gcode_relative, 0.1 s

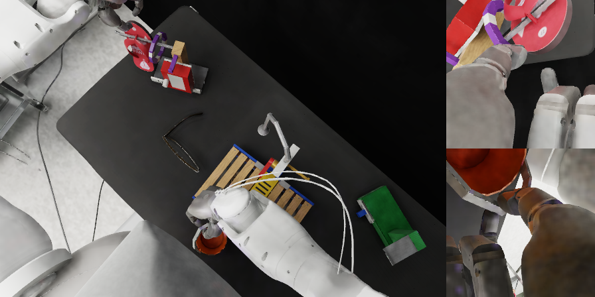R 207 51 99, -40 -29 -87, -20 -89 40, 8, tips -37 -91 190, -35 -106 191, -19 -80 96, 0 -82 92, 20 -87 81. L 470 540 237, 3 -8 -100, 90 43 -1, 24, tips -42 83 195, -40 114 195, -17 78 100, 1 80 93, 21 83 84. Camera 261 25 998, 15 14 -98, 68 -73 0

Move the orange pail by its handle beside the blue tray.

T1 G91 G1 X-0.4 Y1.2 Z-1.1 A-1.5 B0.1 C-0.1 S0.0
T2 G91 G1 X0.0 Y0.0 Z0.0 A0.0 B0.0 C0.0 S26.8
